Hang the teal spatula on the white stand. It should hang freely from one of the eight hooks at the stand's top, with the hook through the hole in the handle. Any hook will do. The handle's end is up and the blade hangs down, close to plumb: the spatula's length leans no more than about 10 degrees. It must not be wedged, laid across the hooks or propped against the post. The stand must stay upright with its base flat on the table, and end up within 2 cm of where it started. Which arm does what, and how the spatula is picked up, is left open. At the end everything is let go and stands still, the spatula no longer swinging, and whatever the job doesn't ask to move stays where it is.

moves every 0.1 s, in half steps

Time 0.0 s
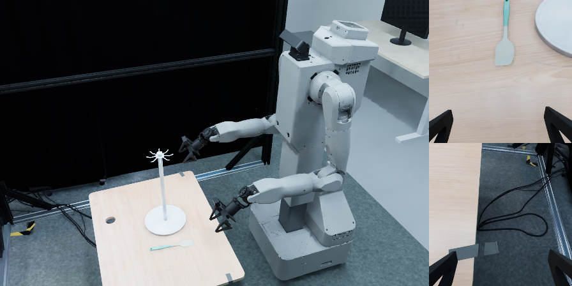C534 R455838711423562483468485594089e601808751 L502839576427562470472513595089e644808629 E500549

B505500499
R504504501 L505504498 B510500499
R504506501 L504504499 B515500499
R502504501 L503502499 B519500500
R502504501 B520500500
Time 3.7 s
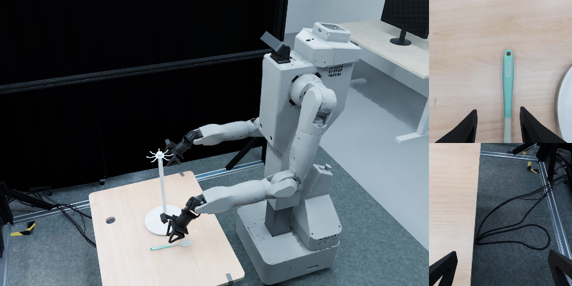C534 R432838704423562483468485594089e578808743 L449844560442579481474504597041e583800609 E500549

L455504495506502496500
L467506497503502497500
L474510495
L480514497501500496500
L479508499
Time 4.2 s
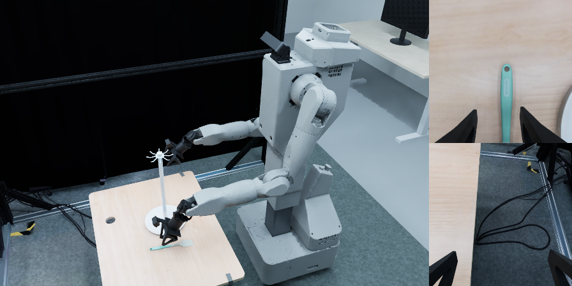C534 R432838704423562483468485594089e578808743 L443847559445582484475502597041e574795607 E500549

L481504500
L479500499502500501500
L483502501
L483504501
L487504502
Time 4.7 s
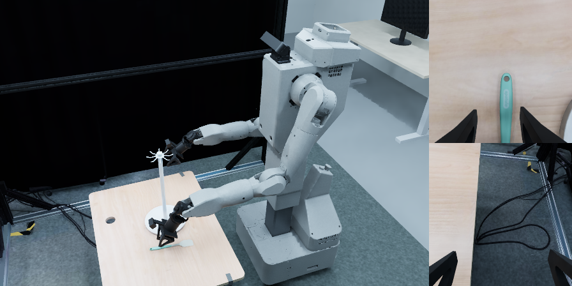C534 R432838704423562483468485594089e578808743 L439848558446583484475502597041e570793607 E500549

L493502502
L497498503
L499500504
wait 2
L499506504501502498500
L499512504501502496500
L499510502
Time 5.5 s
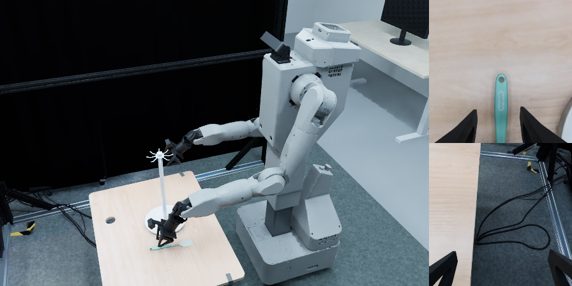C534 R432838704423562483468485594089e578808743 L439850559447583486476501597041e568792606 E500549

L500508500501500496500
L500510500
L499510502
L501512503501502496500
L499514504
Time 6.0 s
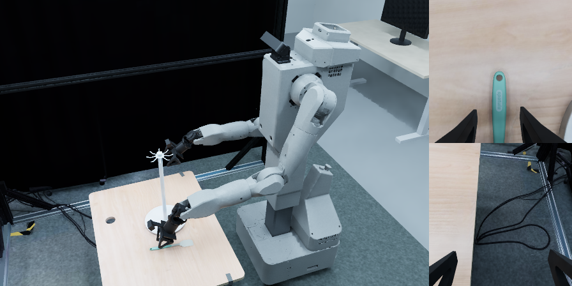C534 R432838704423562483468485594089e578808743 L439853560448585488477500597041e567791606 E500549

L498510499
L499508497499500497500
L500512500
L500510500499500496500
L499510502
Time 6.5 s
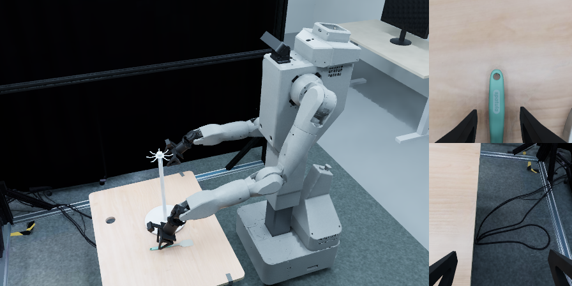C534 R432838704423562483468485594089e578808743 L438856560450586488477501597041e566791606 E500549

L499510502
L500510500
L501512498
L501514498
L499510497
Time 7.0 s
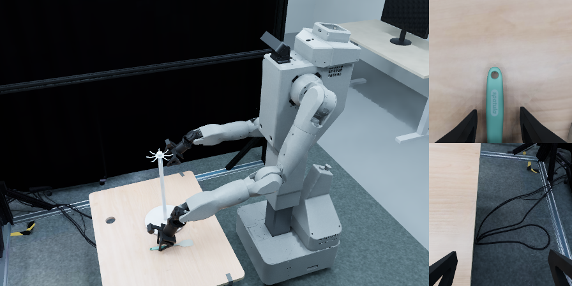C534 R432838704423562483468485594089e578808743 L438859561450586488478500597041e565790606 E500549

L498508499
L500510500
L502510501
L500500500
hold
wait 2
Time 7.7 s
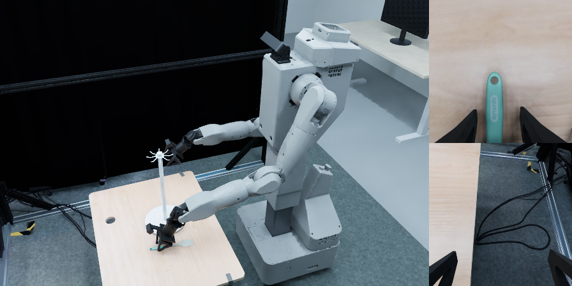C534 R432838704423562483468485594089e578808743 L437859561450586488478500597041e564789606 E500549

L500500500500500500460
L500500500500500500460
L500500500500500500474
L500500500500500500484
L500500500500500500484
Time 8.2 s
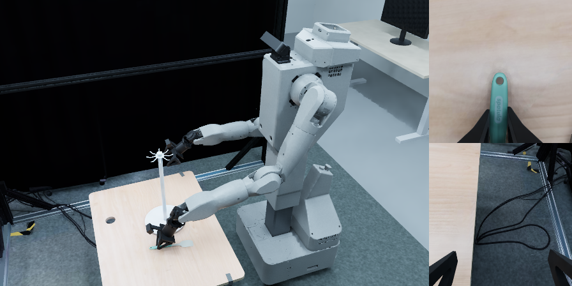C534 R432838704423562483468485594089e578808743 L437858560450586487477501597017e565790606 E500549

L500502500500500500484
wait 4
L504474501501500504490
L505448504499500508490
L521420513497500516490
L533400522496500524490
L552400535495500528490
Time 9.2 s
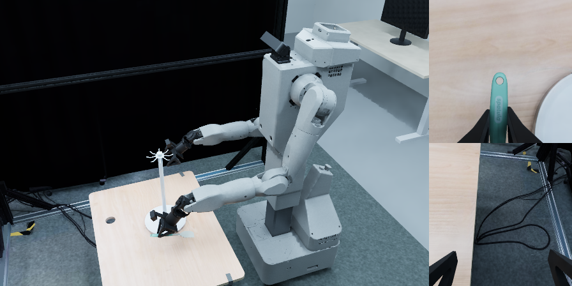C534 R432838704423562483468485594089e578808743 L440841566439578487479500598017e576796610 E500549

L571414541495500528490
L582424551495500528490
L587424555494500530490e625542549
L587418561493500533490e626534552
L587412568494500536490e626528558
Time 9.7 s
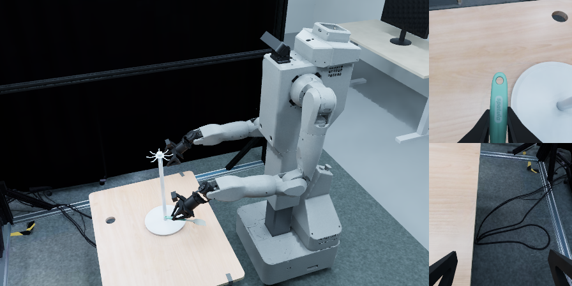C534 R432838704423562483468485594089e578808743 L456824576423562484479500598017e600806619 E500549

L584406571494500536490e619520560
L580400570493500538490e613514560
L567394569495500539490e598506554
L558396566494500536490
L543398561495500532490
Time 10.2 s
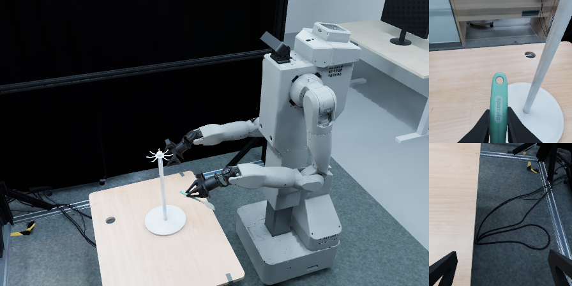C534 R432838704423562483468485594089e578808743 L472800592408535481480499598017e622808631 E500549

L531398557495500532490
L521388549495500534490
L516390552493500532490
L505388548493500532490e505500504
L495386547495500532490e491500495
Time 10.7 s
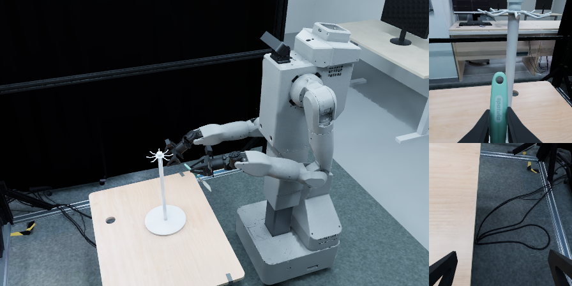C534 R432838704423562483468485594089e578808743 L475774606402508481481498598017e627808638 E500549

L473412529496500524490
L454436510496500518490
L466462499497498509490
L487484494
Le501500490
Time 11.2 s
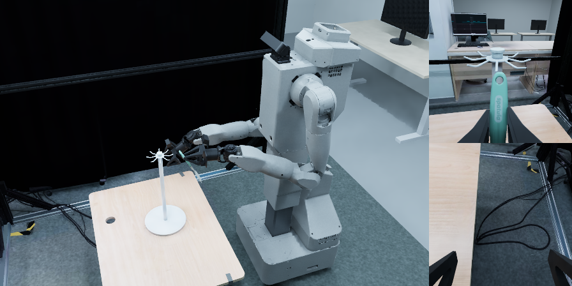C534 R432838704423562483468485594089e578808743 L468763609402497481481498598017e620808636 E500549

Le506500489
L501498496
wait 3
L495498496
L487498494500502500490
L484494492
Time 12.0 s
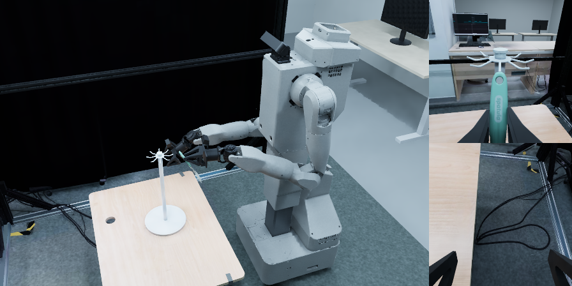C534 R432838704423562483468485594089e578808743 L468762608402497481481498598017e620808635 E500549

L481492494498502499490e483500471
L484494497e485500470
L486496493
L486500497
L487502502
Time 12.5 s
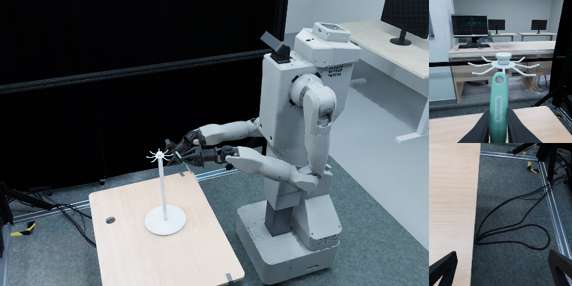C534 R432838704423562483468485594089e578808743 L464761606402497481481500598017e616808630 E500549

L490502503
L492500504
L495500502
L495498502e498500489
L497498501e499500489
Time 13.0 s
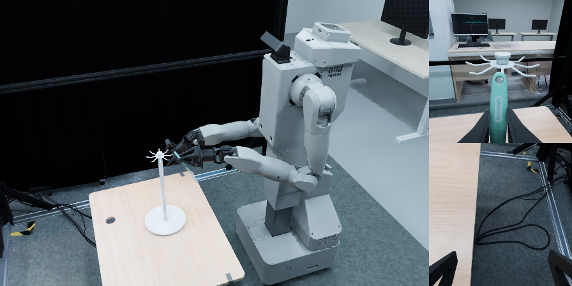C534 R432838704423562483468485594089e578808743 L463762607402497481481499598017e615808630 E500549

hold
hold
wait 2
L499506497
L500510494
L497508497
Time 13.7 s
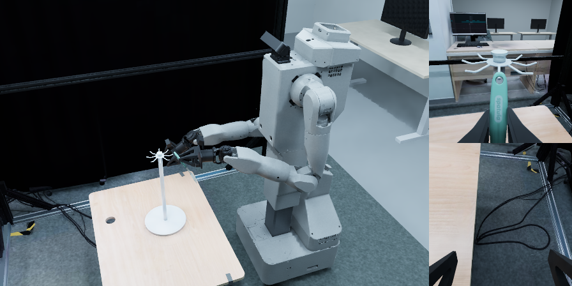C534 R432838704423562483468485594089e578808743 L463763607402498482482499598017e615808629 E500549

L494502500
L493500502
L493500502
L494500500
L492500499
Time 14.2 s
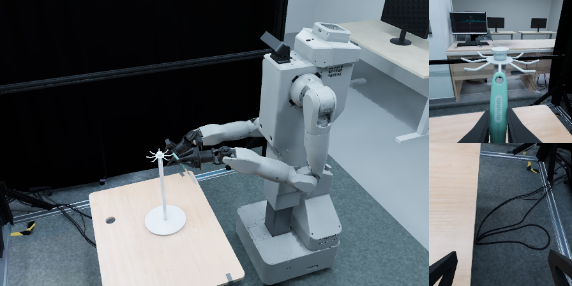C534 R432838704423562483468485594089e578808743 L461764607402498482482499598017e614808628 E500549

L492500499
L492500499
L494502500
L494504500
L494506498
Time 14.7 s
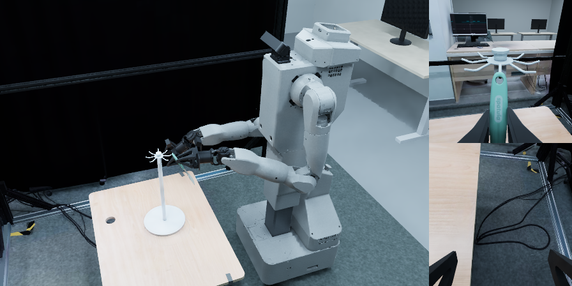C534 R432838704423562483468485594089e578808743 L460764607402497482482499598017e613808628 E500549

L496504499e499500489
Le499500489
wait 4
L504498499
L511498498
L511498498
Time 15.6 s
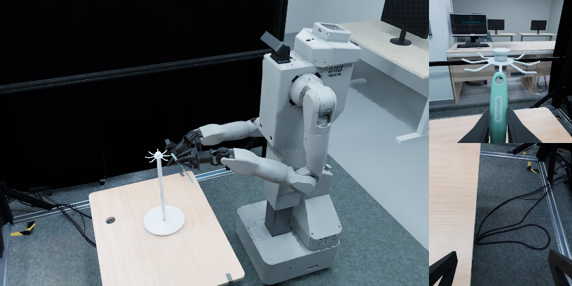C534 R432838704423562483468485594089e578808743 L460764606402497482482499598017e613808627 E500549

L511498499
L511490504
L505490504
L497496503
L493500502
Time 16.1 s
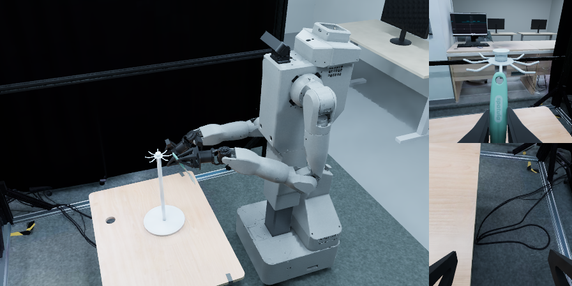C534 R432838704423562483468485594089e578808743 L461763606402497482482499598017e614808627 E500549

L496500501
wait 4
L499500502
L497500501
L494502500
L492504499
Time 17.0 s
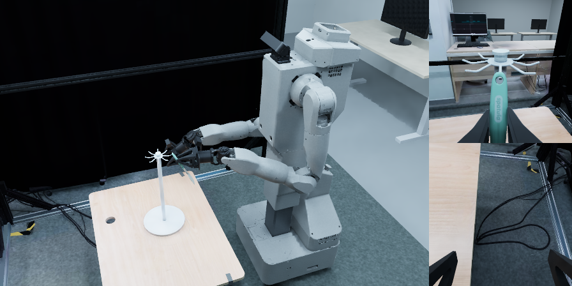C534 R432838704423562483468485594089e578808743 L460763606402497482482499598017e613808627 E500549

L492502499
L494502500
L494504500
L492506499
L494506500
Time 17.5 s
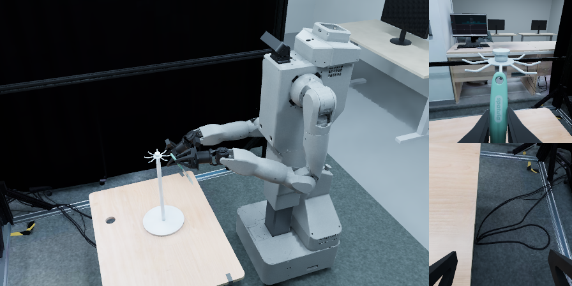C534 R432838704423562483468485594089e578808743 L459764606402496482482499598017e612808627 E500549

L496504501
L497502501
hold
hold
L497504501
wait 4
L499498502497502501490
L501496504
L501496503
L501496503
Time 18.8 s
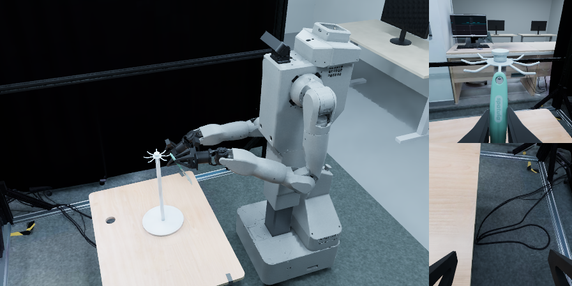C534 R432838704423562483468485594089e578808743 L458764606402496482482499598017e612808627 E500549

L500494500
L500494500
L500496500
L500496500
L500496500
L500494500501500504490
L500494500
L500496500
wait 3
L498500499
L496502499
L496502499
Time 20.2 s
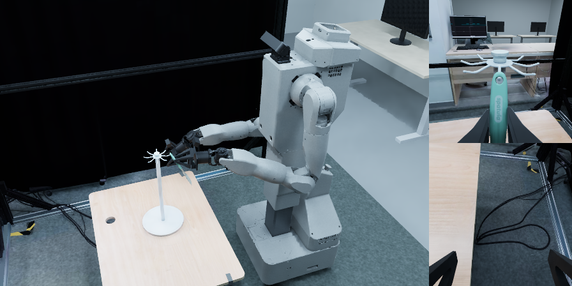C534 R432838704423562483468485594089e578808743 L458764606402495482482499598017e611808626 E500549

L494500498
L496500499
hold
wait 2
L496498501
L494500500
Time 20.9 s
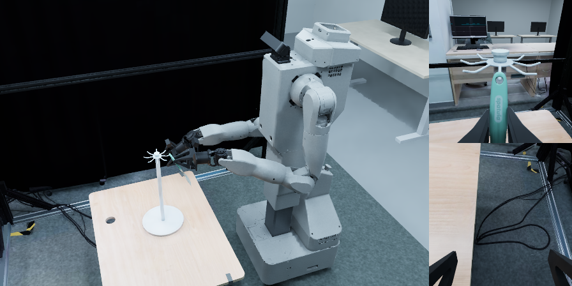C534 R432838704423562483468485594089e578808743 L457764606402495482482499598017e611808626 E500549

L492500499
L492500499
L494500500
L494500500
hold
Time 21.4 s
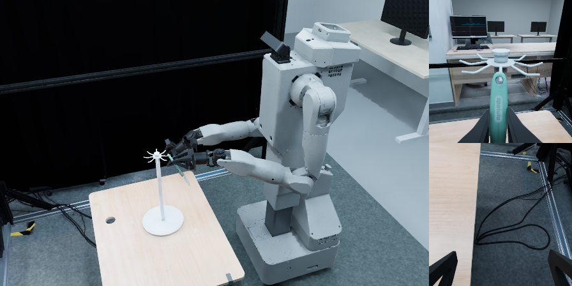C534 R432838704423562483468485594089e578808743 L455764605402495482482499598017e610808626 E500549

hold
hold
hold
L500500500498502506490
L500506500496504511490
L494508498495502520490
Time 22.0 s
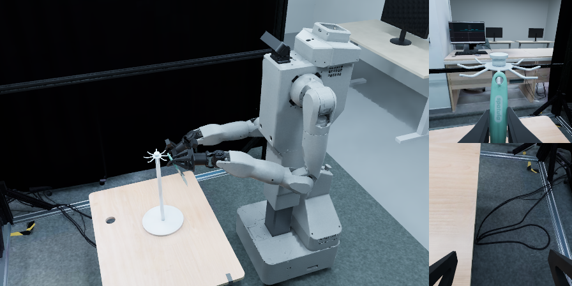C534 R432838704423562483468485594089e578808743 L454764606402488483483499599017e609808626 E500549

L488504498494500530490
L486506497495498532490
L484508497497500528490
L489506496496500518490
L488502498495500520490
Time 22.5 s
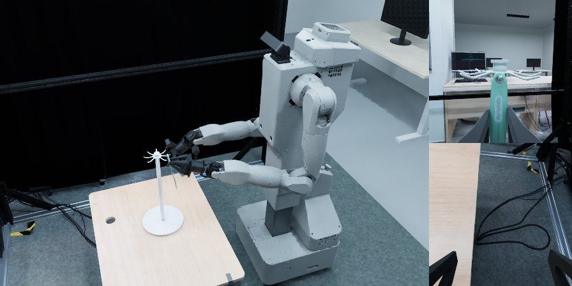C534 R432838704423562483468485594089e578808743 L452765605408464485484499599017e608808625 E500549

L488504498495498526490
L490506499498500518490
L492504499498500512490
L492504497498500512490
L494502498499500510490
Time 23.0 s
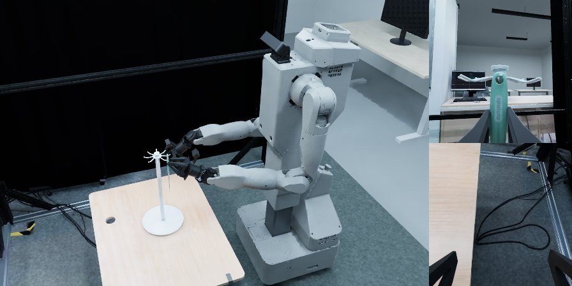C534 R432838704423562483468485594089e578808743 L450765605415450486484499599017e604807625 E500549

hold
hold
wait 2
L500500500500500500529
L500500500500500500529
L500500500500498500524
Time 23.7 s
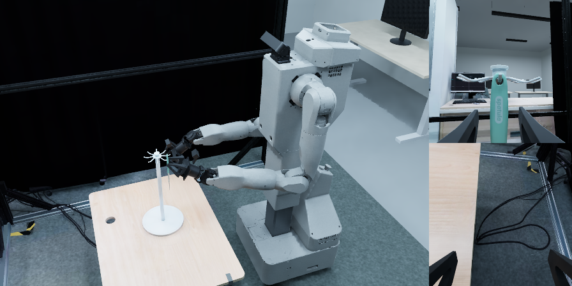C534 R432838704423562483468485594089e578808743 L450765605415449486484500599041e603807625 E500549

L501500498500498500505
hold
hold
hold
L520506503
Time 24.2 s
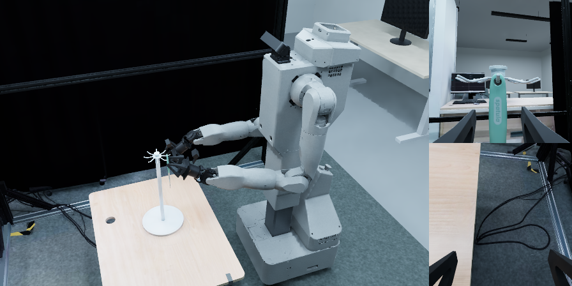C534 R432838704423562483468485594089e578808743 L450765605415449486484500599044e604807626 E500549

L539512505
L554522508
L554526508
L549522506
L539514505
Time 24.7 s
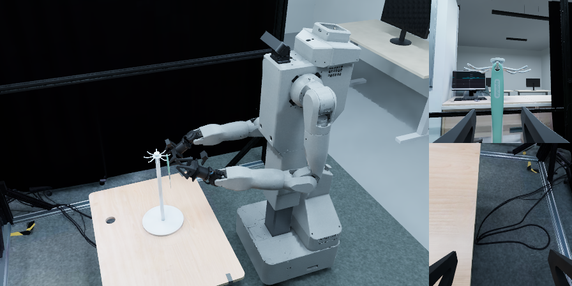C534 R432838704423562483468485594089e578808743 L461770608415450486484499599044e614808627 E500549

L523506501
L519502500
L519500500
L519502500
L518510502
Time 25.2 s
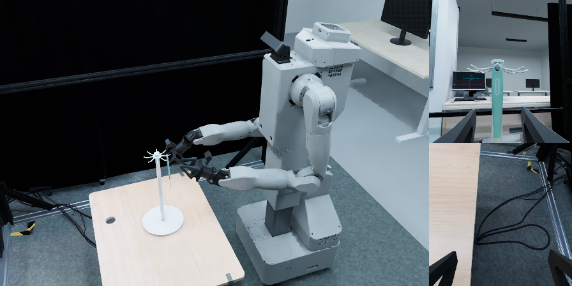C534 R432838704423562483468485594089e578808743 L465771608415449486484499599044e619808628 E500549

L516508501
L517502499
L517502499
L513502500
L506502500
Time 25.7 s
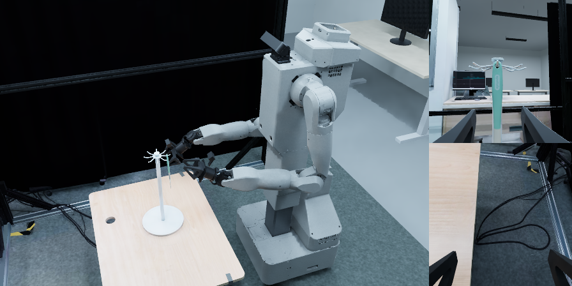C534 R432838704423562483468485594089e578808743 L468772609415449486484499599044e622808628 E500549

hold
hold
hold
hold
hold
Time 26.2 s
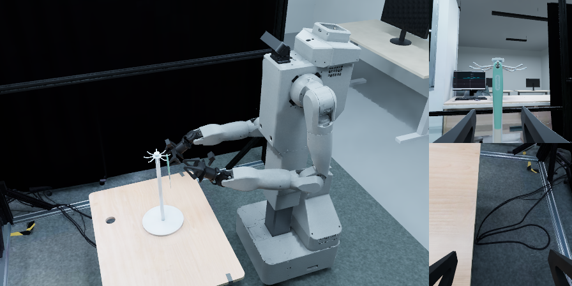C534 R432838704423562483468485594089e578808743 L468772609415449486484499599044e622808628 E500549

hold
hold
hold
hold
hold
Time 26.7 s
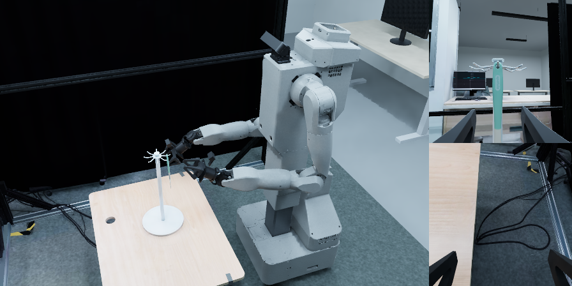C534 R432838704423562483468485594089e578808743 L468771609415449486484499599044e622808628 E500549

hold
hold
hold
